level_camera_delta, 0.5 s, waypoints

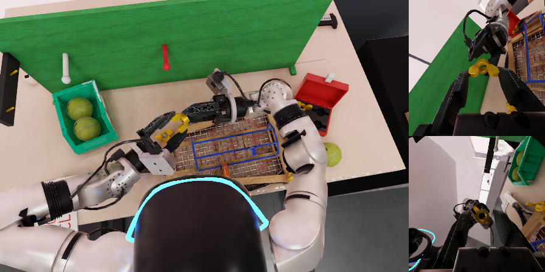R -40 506 214, -97 -15 -21, -18 98 13, 41. L -57 505 191, 70 6 71, 41 78 -47, 45. Camera 692, 0 95 31, 100 0 0

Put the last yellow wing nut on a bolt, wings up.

R546505505502502496501 L494500495501500501455
